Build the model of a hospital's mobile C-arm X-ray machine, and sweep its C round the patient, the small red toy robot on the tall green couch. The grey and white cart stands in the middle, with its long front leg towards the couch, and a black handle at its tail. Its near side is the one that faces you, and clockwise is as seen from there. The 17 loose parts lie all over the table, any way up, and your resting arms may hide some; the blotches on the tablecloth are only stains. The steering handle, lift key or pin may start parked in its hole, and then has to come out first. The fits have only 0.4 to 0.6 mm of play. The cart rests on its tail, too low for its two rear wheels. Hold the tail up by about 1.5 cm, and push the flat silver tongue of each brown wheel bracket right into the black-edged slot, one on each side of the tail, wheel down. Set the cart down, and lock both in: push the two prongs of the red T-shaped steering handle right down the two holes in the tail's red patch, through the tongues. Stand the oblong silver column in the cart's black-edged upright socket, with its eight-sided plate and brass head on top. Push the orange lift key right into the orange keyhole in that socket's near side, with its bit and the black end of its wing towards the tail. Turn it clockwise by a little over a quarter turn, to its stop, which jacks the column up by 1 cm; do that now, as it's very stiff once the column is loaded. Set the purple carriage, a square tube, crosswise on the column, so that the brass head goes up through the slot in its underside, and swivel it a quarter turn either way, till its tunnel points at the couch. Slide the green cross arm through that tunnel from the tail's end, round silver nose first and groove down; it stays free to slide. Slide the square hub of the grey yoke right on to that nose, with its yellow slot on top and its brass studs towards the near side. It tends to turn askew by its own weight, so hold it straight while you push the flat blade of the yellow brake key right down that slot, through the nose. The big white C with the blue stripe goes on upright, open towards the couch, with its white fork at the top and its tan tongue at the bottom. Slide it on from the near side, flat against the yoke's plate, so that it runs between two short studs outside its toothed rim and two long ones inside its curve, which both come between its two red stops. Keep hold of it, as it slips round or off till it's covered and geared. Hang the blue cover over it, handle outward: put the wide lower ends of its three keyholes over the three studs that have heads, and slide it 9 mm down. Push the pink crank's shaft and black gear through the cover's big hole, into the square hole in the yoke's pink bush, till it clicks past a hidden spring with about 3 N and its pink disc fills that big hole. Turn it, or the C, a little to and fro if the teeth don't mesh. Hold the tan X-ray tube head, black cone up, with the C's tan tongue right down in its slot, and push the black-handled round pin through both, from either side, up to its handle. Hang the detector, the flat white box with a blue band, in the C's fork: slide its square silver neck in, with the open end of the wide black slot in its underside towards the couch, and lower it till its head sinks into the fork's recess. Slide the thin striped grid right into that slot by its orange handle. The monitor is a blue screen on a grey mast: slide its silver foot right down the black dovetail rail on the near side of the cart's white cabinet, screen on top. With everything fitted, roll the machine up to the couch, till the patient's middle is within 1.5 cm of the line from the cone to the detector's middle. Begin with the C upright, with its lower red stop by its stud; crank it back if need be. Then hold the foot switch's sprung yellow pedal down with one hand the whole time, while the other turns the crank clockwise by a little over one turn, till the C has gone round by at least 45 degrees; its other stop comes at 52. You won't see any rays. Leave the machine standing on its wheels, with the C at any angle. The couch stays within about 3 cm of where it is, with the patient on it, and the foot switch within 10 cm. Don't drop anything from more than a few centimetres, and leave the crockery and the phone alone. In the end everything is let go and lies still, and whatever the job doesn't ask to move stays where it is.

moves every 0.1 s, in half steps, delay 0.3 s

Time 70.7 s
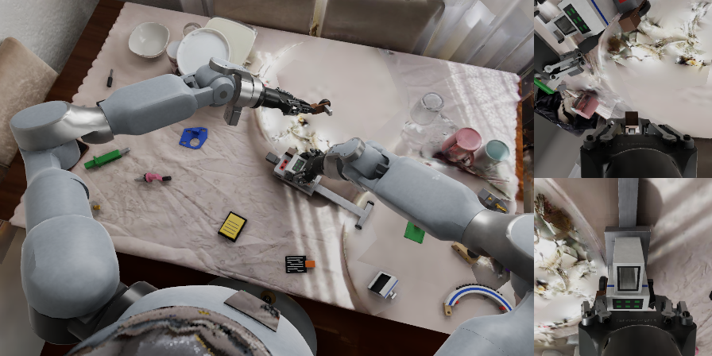C570 R514736345452583529448500415066e597626262 L529712378582556510460545580020e388649324

L446500472475482507490
L456498480484488507490
L463498477483488506490
L451506463475482507490e467464484
L456506476484486507490e473466488
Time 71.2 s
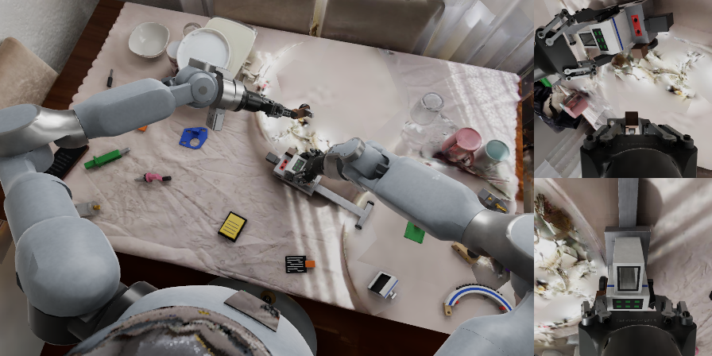C570 R514736345452583529448500415066e597626262 L515711375577563512446555564020e379644319

L466506469485488507490
L457510458477482508490
L464512468484488507490
L471514460483488506490
L465518450475480507490
